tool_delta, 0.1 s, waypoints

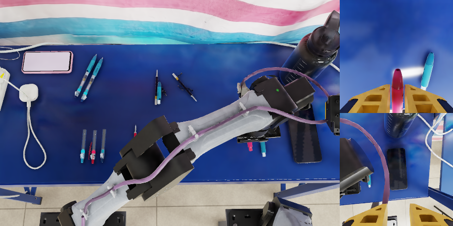R 321 555 201, 15 90 42, 99 -15 -2, 18. L 205 786 219, 6 100 2, 100 -6 7, 10. Camera 847, 1 94 33, 100 -1 0

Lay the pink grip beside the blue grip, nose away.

R501500501500501500499 L493491539507498506490
